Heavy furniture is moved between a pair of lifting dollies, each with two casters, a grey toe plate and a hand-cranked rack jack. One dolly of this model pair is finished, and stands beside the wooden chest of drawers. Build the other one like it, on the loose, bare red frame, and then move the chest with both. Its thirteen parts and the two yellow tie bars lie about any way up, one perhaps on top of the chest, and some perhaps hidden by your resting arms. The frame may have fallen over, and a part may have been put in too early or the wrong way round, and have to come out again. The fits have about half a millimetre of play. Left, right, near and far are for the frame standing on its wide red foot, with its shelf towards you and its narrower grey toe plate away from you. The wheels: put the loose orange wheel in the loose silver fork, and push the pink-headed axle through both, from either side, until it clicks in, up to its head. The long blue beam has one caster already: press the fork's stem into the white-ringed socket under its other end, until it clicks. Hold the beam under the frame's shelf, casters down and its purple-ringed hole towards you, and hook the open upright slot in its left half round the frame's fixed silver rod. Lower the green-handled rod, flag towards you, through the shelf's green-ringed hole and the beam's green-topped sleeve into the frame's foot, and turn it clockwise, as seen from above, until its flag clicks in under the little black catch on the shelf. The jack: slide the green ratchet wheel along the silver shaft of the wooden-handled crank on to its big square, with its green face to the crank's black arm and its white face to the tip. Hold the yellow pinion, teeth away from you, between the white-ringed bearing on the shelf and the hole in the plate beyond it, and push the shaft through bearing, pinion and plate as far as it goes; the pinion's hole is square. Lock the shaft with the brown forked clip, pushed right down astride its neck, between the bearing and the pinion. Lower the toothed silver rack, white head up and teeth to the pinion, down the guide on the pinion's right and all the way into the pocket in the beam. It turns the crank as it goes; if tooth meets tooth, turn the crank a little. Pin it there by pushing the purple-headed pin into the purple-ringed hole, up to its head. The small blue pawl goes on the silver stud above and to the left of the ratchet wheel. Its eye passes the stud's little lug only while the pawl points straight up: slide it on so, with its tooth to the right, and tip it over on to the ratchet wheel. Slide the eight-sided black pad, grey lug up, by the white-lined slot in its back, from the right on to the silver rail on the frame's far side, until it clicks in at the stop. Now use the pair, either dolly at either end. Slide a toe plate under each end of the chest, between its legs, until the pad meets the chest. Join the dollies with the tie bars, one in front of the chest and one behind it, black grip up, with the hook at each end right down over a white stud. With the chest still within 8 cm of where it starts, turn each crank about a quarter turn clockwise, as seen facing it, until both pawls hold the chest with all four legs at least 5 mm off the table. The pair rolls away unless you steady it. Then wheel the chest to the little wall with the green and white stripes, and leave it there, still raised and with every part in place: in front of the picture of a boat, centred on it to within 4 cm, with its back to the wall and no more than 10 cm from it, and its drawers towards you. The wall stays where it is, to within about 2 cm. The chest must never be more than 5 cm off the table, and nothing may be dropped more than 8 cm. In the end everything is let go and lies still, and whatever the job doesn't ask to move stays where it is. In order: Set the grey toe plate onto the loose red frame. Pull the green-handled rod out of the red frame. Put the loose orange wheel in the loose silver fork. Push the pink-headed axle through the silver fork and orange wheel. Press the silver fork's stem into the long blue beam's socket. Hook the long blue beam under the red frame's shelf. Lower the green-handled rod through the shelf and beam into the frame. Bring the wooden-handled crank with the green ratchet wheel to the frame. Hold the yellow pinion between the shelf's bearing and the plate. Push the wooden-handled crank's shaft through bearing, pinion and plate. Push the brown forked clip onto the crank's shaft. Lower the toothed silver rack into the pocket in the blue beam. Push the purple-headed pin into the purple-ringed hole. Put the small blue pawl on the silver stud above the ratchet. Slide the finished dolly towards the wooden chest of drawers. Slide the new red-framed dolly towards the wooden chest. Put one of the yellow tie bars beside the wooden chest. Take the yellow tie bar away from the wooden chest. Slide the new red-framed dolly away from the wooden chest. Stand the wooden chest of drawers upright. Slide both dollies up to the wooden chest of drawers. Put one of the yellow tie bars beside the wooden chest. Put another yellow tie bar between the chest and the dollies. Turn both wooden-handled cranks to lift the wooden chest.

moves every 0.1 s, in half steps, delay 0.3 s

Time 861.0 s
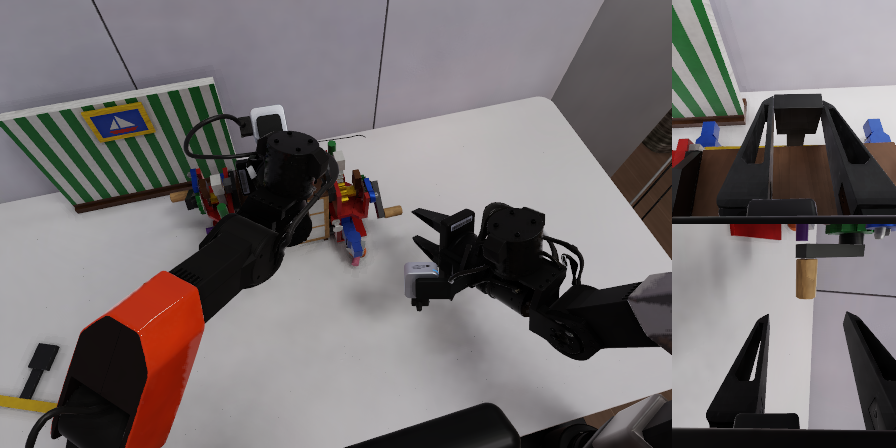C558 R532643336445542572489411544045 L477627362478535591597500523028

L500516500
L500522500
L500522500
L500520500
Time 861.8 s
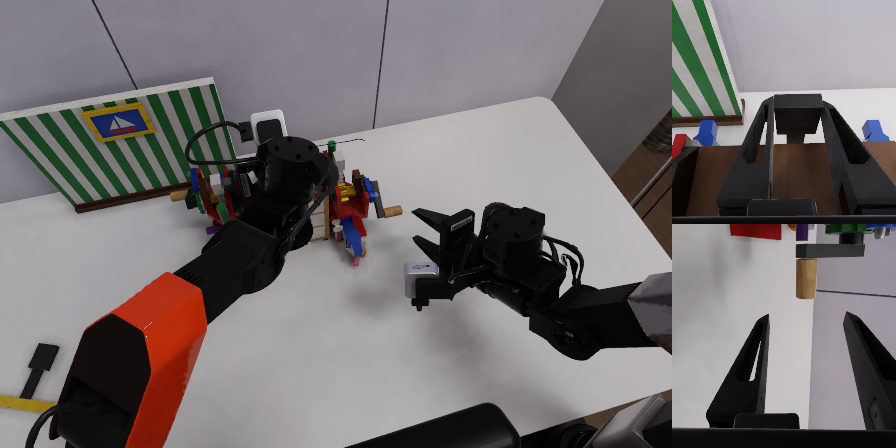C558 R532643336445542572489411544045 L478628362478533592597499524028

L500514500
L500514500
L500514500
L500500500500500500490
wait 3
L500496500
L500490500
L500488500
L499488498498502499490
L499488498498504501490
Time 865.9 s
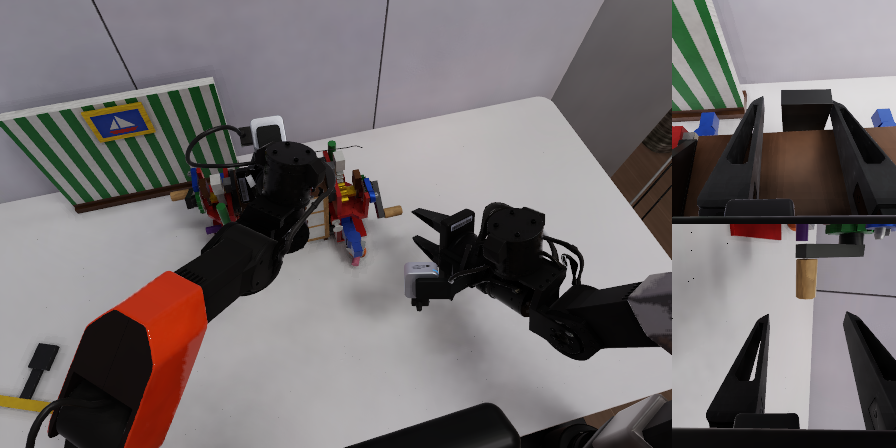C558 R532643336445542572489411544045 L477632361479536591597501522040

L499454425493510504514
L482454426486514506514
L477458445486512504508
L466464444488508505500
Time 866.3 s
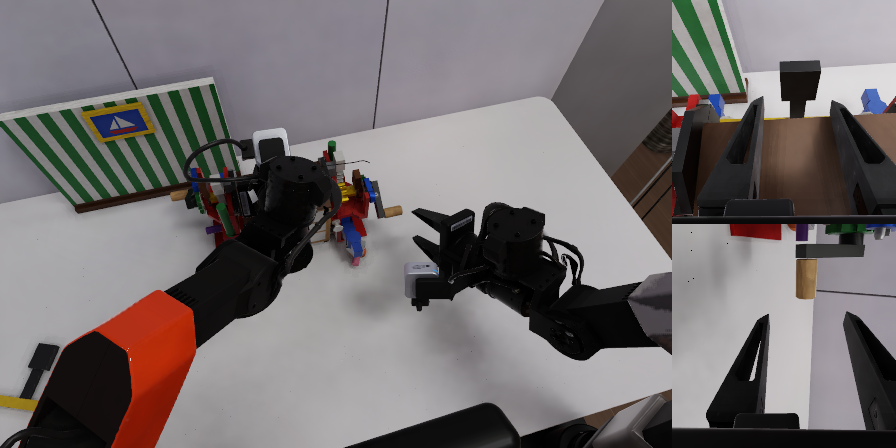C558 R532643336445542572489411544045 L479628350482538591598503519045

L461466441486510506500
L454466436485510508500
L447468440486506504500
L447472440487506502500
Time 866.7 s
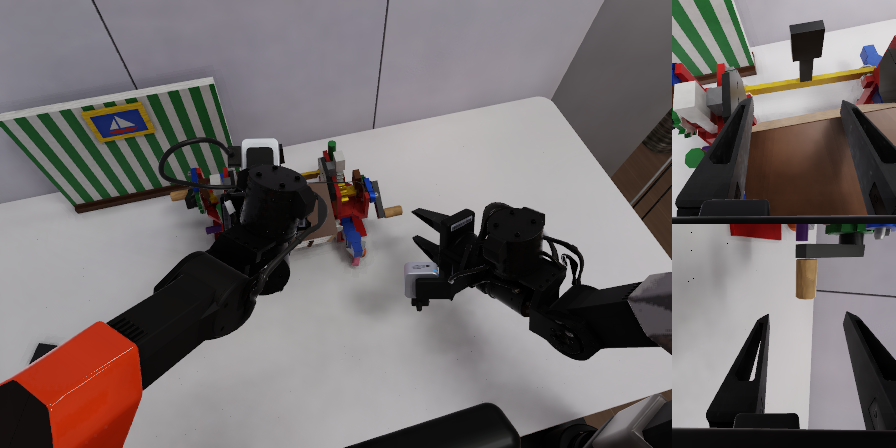C558 R532643336445542572489411544045 L476626339488550586599511507053

L442476441486506504500
L463468464
L462476468496500501500
L453490461489502503500
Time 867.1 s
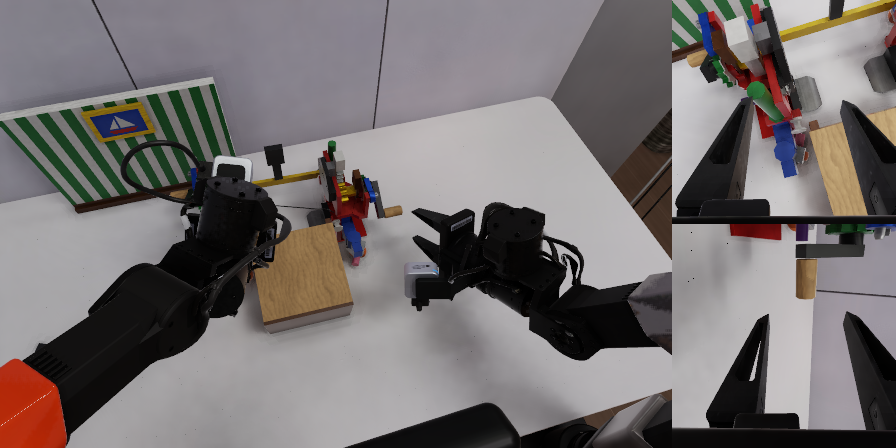C558 R532643336445542572489411544045 L468628329490561578599517500053

L439500451482502505500
L459488469491500502500
L458488473494500500500
L451498469489500501500
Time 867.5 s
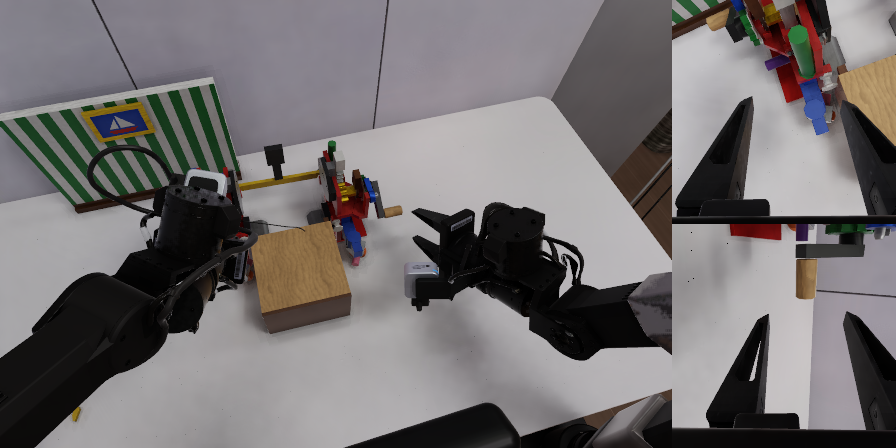C558 R532643336445542572489411544045 L458630319489572569598521493053

L437508460482498503500
L461494478494498500500
L460498482492496500500
L451508475485496500500
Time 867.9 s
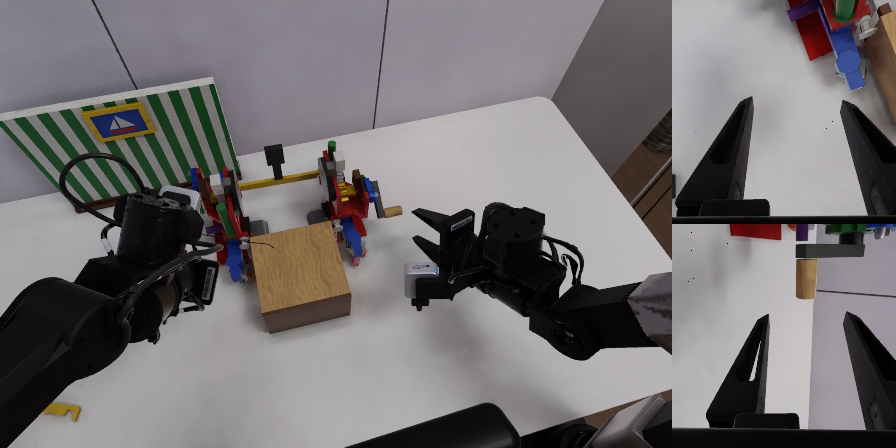C558 R532643336445542572489411544045 L450634313488580559597522489053

L436516471481494501500
L435516474482494499500
L434516476482492499500
L439516480484492499500
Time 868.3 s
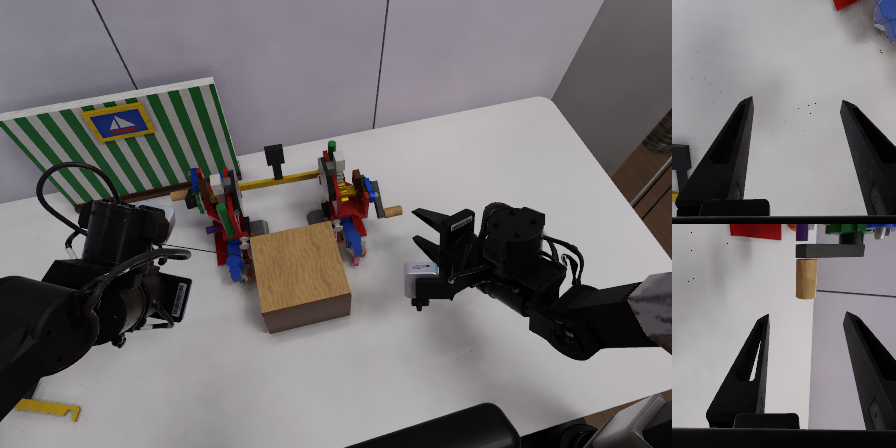C558 R532643336445542572489411544045 L441638307487587547597521487053

L439516482482492499500
L436516485482492497500
L435518487482490497500
L433520486482490497500
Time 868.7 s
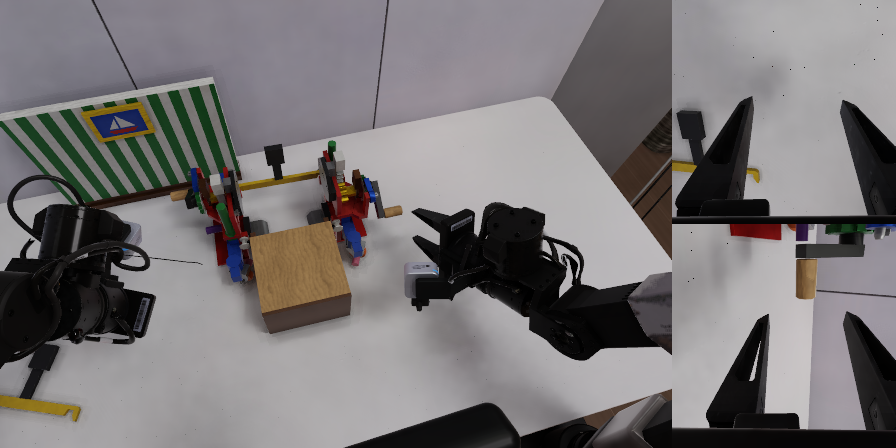C558 R532643336445542572489411544045 L429645300487595530598517487053

L433522488483492495500
L428522489483492495500
L454510499492494498500
L452510498492494498500
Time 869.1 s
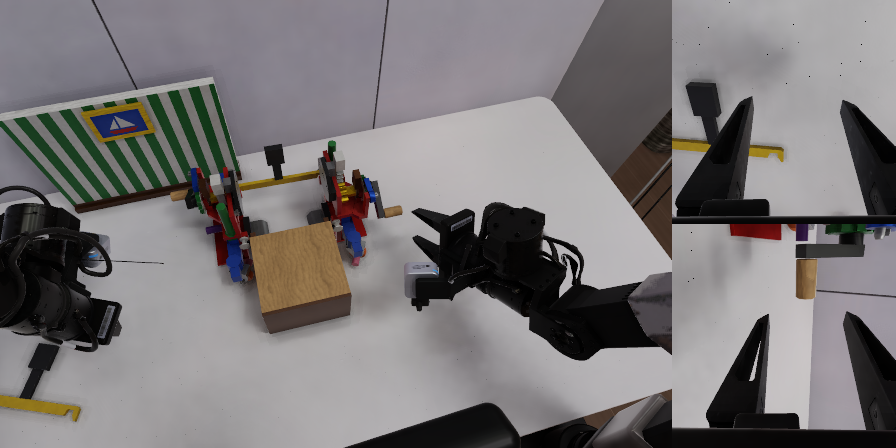C558 R532643336445542572489411544045 L417651295490599513599511489053

L445512494488498497500
L433514493487494496500
L451512498490496497500
L458508500494500498500
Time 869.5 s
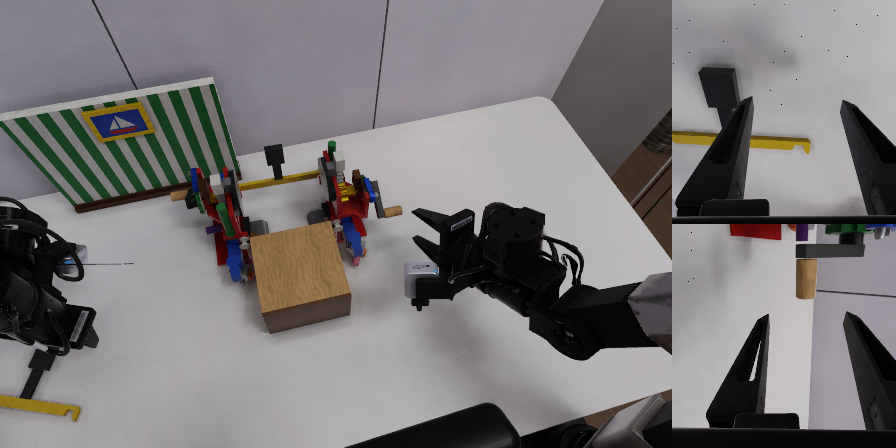C558 R532643336445542572489411544045 L408655292494600501599506490053

L463502499496502501500
L465498500496500501500
L470498504498502501500
L472496504499502502500
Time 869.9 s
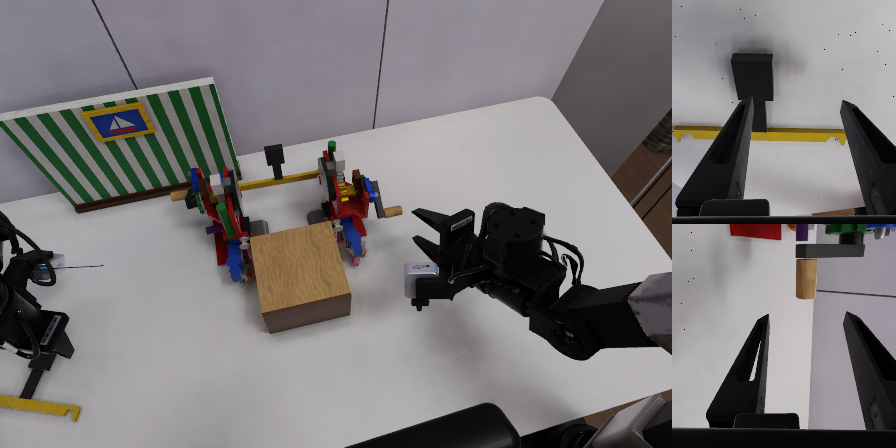C558 R532643336445542572489411544045 L400658290498600491600501490053

L475496505499502504500
L476494503
L477494506501500502500
L476494503501500502500
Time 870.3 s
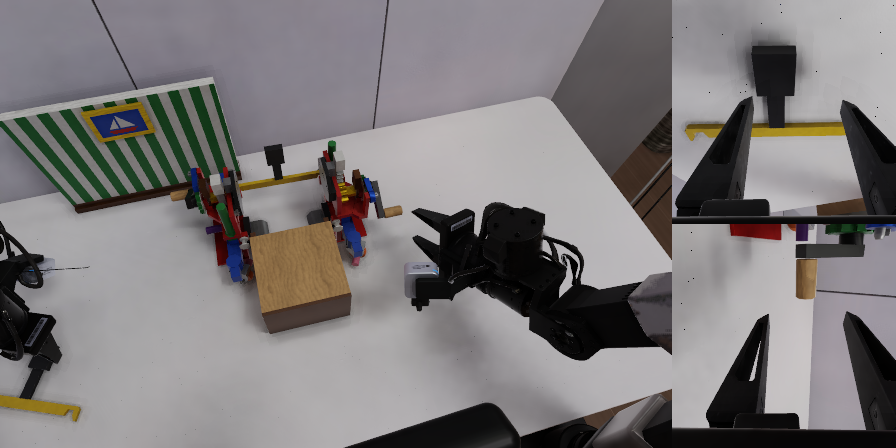C558 R532643336445542572489411544045 L396660288500599485599498488053

L479494506
L488492507505500506500
L489490507505500506500
L491488510505500506500
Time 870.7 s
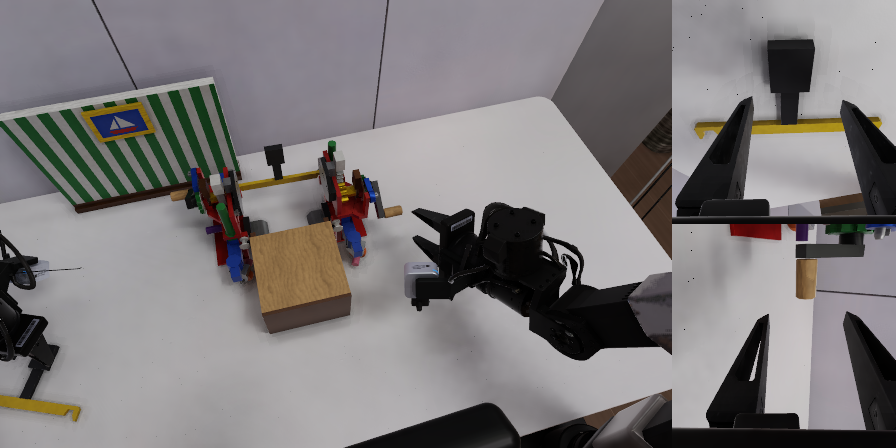C558 R532643336445542572489411544045 L394661287501598482599497488053

L491488510507500506500
L491490510507500506500
L494492507505500504500
L496494505
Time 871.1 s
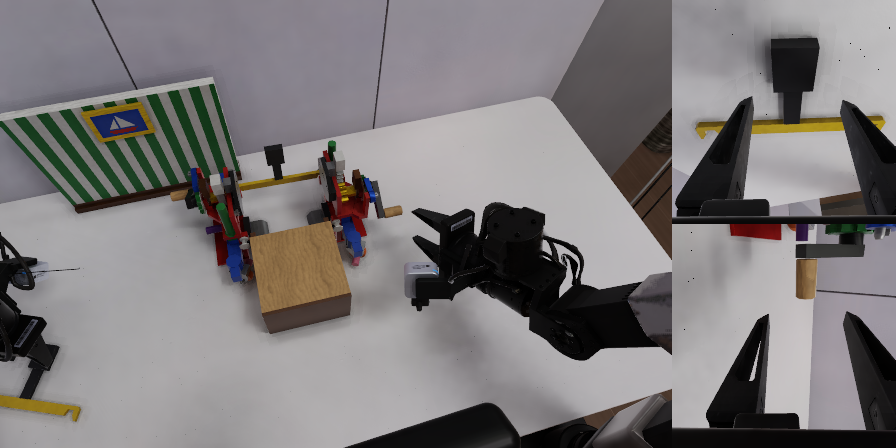C558 R532643336445542572489411544045 L394661287501598482599497488053

L497496503
L498496501
L499498502
hold
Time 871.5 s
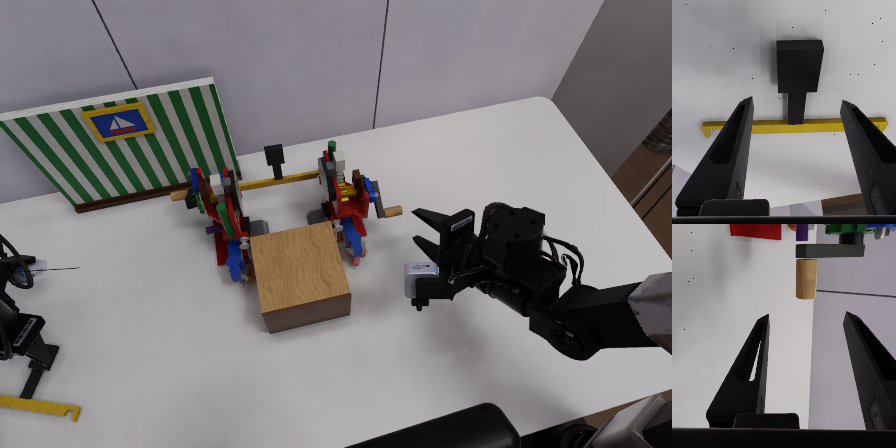C558 R532643336445542572489411544045 L393660288500599483599498488053

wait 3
L502514499502500501492
L506522500504500501492
L510524495502500501495
L510518495
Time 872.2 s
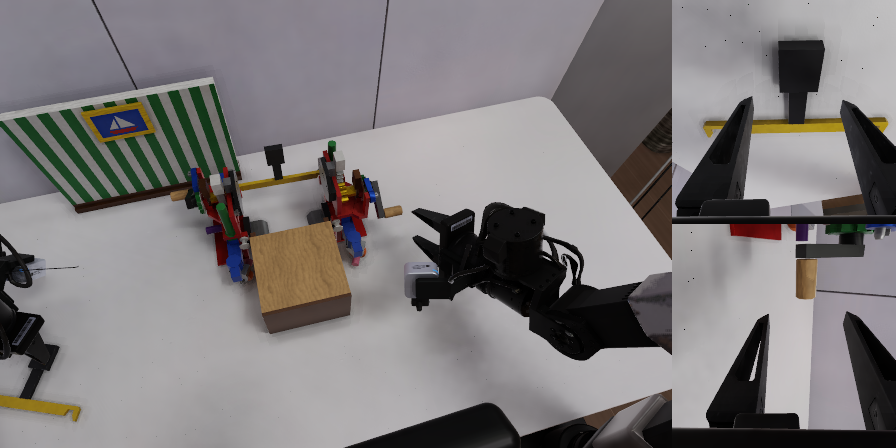C558 R532643336445542572489411544045 L392660289498599485599500488051

L508514494
L504514495
L502516494
L502516494
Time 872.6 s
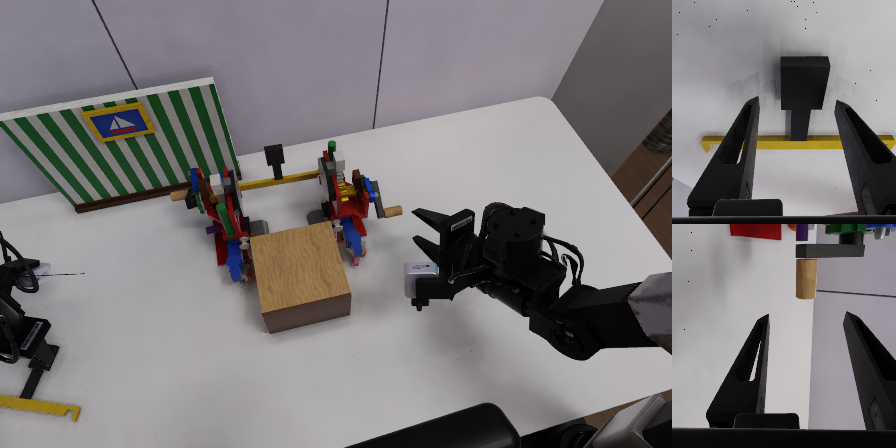C558 R532643336445542572489411544045 L393664289498599487599501488046

L504516495
L504512495
L504506495
L503502497499500498460
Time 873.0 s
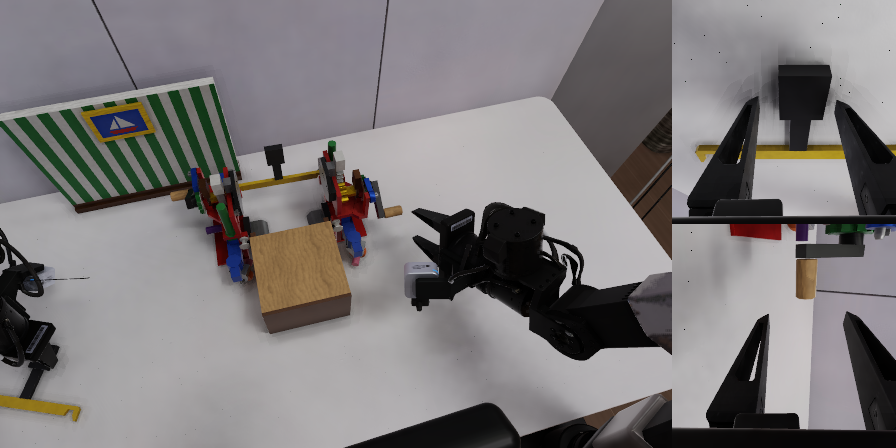C558 R532643336445542572489411544045 L393667288498599487599501488046

L503502497499500498460
L503502497498500499467
L501502496498500499473
L502502499498500499473
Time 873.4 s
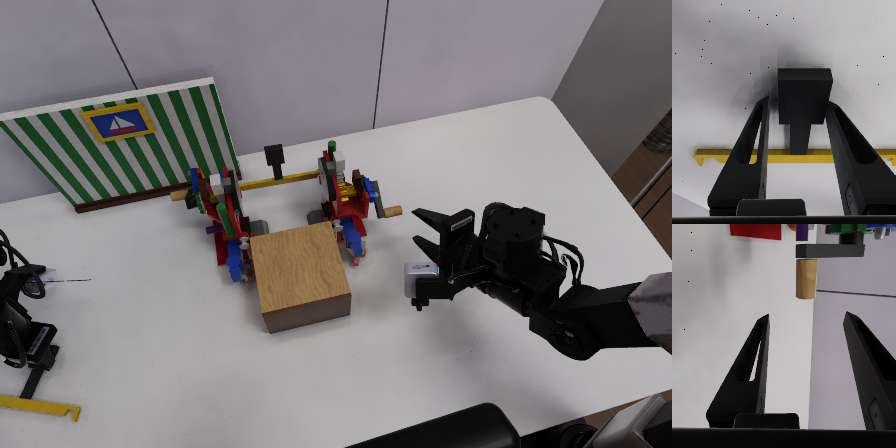C558 R532643336445542572489411544045 L393667288498599487599501488028

L502502499498500499473
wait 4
L500478500
L499456502502500501490
L524446524518498501490
L552444544533496501490
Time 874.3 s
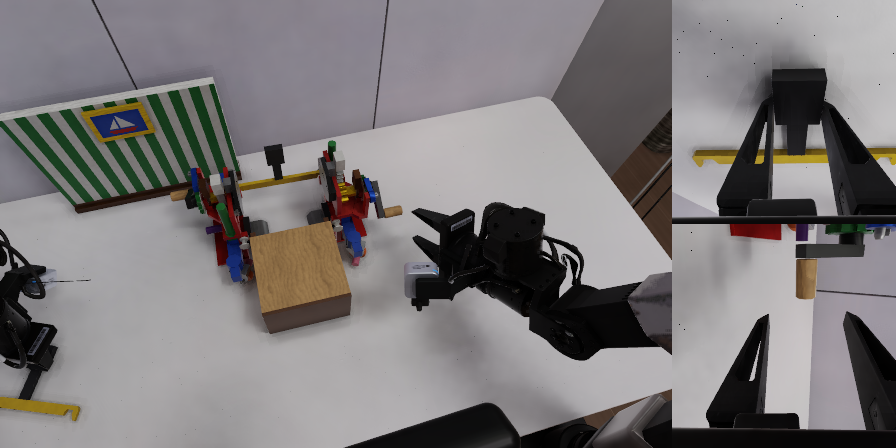C558 R532643336445542572489411544045 L394667287499599485599499488028

L567450547537498501490
L566456538533498501490
L554466529529498502490
L558468530529498502490
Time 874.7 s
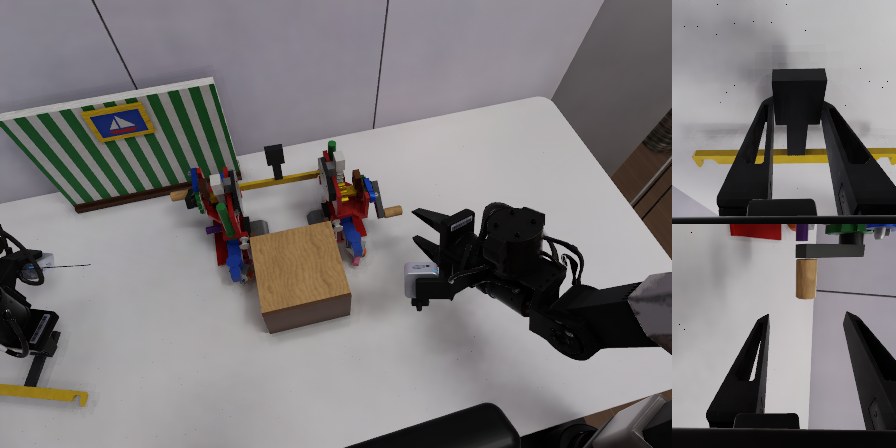C558 R532643336445542572489411544045 L401658294499600500600501491028

L562468529529496502490
L565468528529498502490
L565468526529498502490
L568470524530498505490
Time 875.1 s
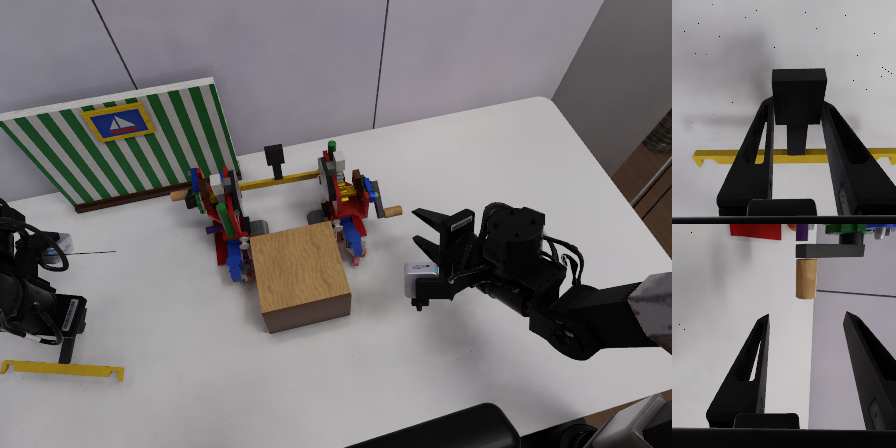C558 R532643336445542572489411544045 L412652300497598518600504495028

L567472522528498504490
L567474522530498503490
L566474524532496503490
L559478520526498504490
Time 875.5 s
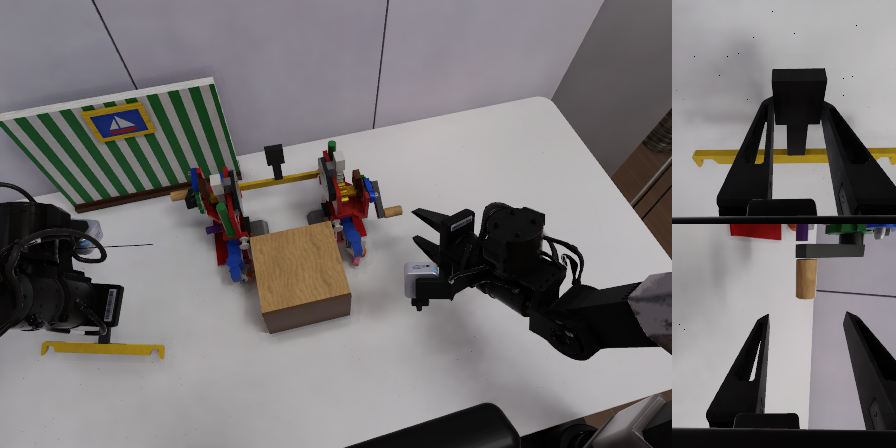C558 R532643336445542572489411544045 L425647305494593535600506498028

L558476521526496504490
L562474529530494503490
L556480523527498502490
L554482522527498502490
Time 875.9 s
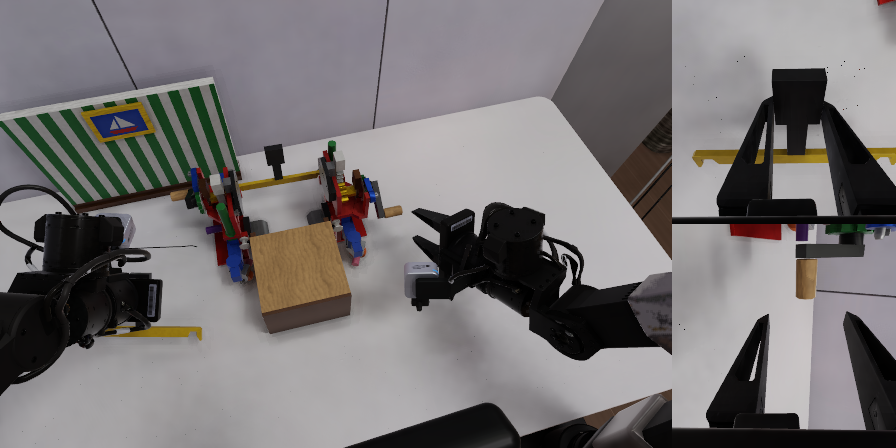C558 R532643336445542572489411544045 L436643309490585552599509504028

L559478528531494501490
L553482524525498499490
L551482524523498499490
L554478529529496500490
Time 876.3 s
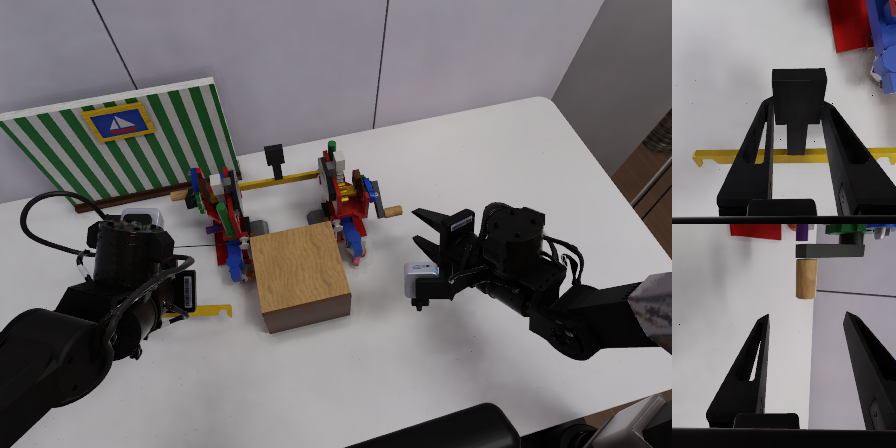C558 R532643336445542572489411544045 L447639315486573567599510510028

L553482524525498499490
L555484525523498499490
L563476533530498498490
L562478529526500495490
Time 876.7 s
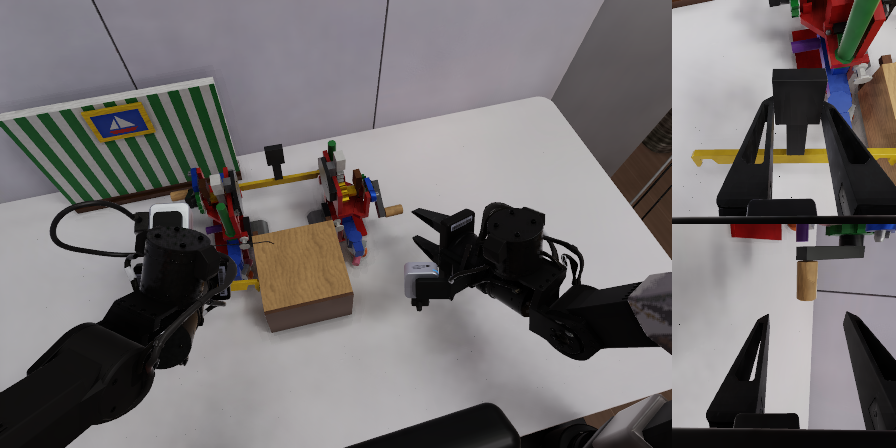C558 R532643336445542572489411544045 L456634319484560578599508514028

L566476532526500495490
L565474534530498498490
L567474534528500496490
L567476534527500493490
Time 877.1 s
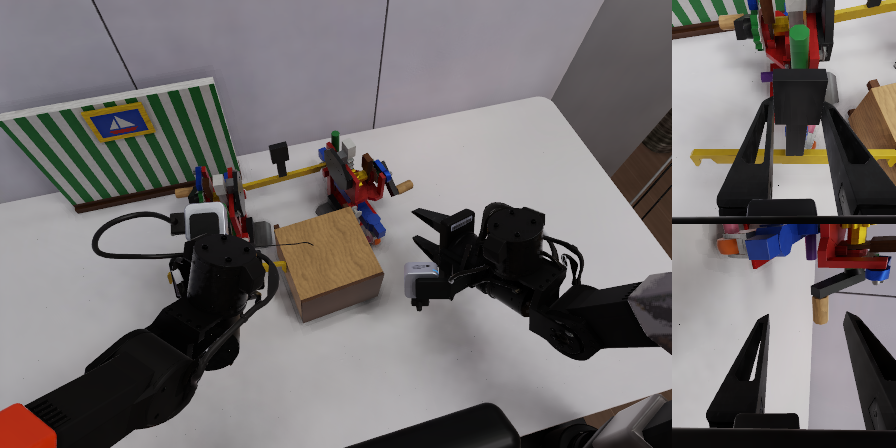C558 R532643336445542572489411544045 L465631323481547586598507518028

L555478533526496497490
L551482532524498497490
L545486526520498497490
L530488519513500498490
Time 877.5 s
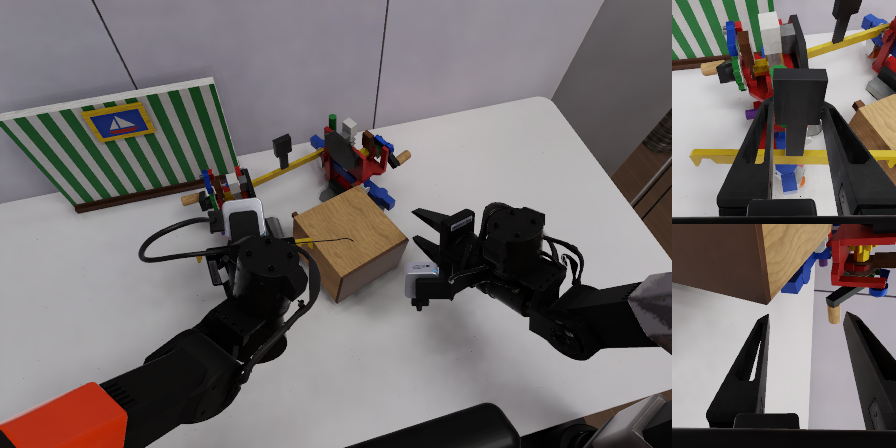C558 R532643336445542572489411544045 L475627329479531593598505521028

L523498513509500497490
L516504511509500497490
L516506509509500497490
L512510508507498498490
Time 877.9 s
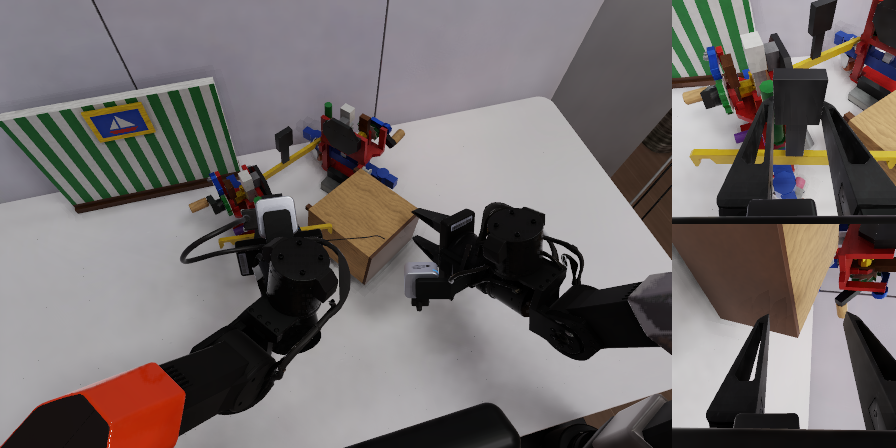C558 R532643336445542572489411544045 L481627333478524594598504522028

L512512508
L510510507
L510514507504500499490
L508510507
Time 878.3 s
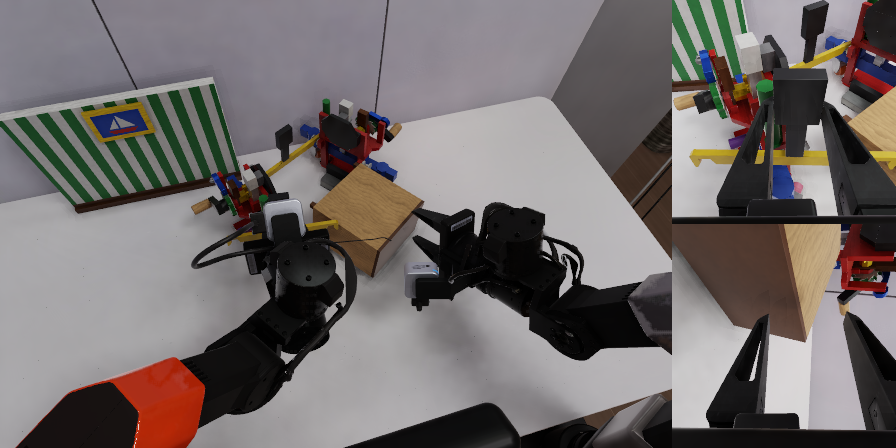C558 R532643336445542572489411544045 L483628334477520595597503523028

L507508504
L503504503
L504504501
L502504501
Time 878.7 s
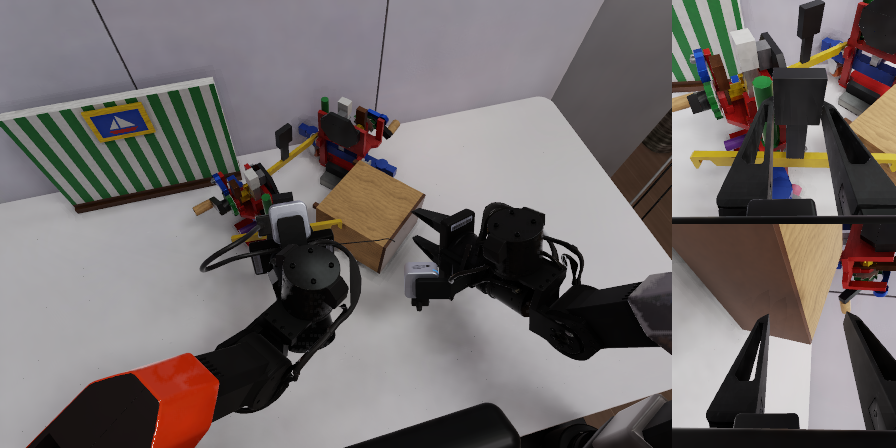C558 R532643336445542572489411544045 L484629335477518596597502523028

L504504501
hold
hold
hold
